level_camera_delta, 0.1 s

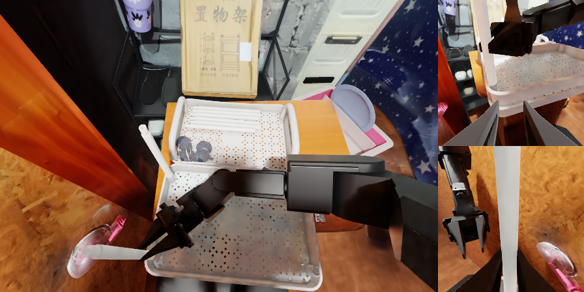R -151 457 11, -77 1 -64, -64 1 77, 16. L -153 504 -87, 40 10 91, 91 1 -40, 29. Base. Camera 613, 1 86 50, 100 -1 0

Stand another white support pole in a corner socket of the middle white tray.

R500500500500500501484 L500500500500500500501 B500500500
